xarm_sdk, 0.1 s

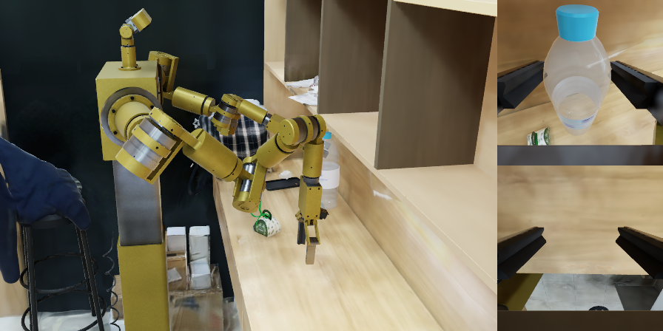R 422 -452 110, -3 3 -100, -1 -100 -3, 91. L 590 -67 278, 85 -32 -42, -34 -94 2, 83. Camera 81 -1767 868, 13 93 -34, 99 -14 0
right.set_servo_cartesian([421.8, -452.4, 109.6, -178.1, 1.7, -0.5])
right.set_gripper_position(850)
left.set_servo_cartesian([589.7, -66.6, 277.9, 177.2, -65.1, -17.6])
left.set_gripper_position(774)

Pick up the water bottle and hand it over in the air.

right.set_servo_cartesian([421.0, -454.6, 108.6, -178.1, 1.7, -0.5])
left.set_servo_cartesian([552.9, -86.9, 271.5, 178.8, -63.7, -22.7])
left.set_gripper_position(383)
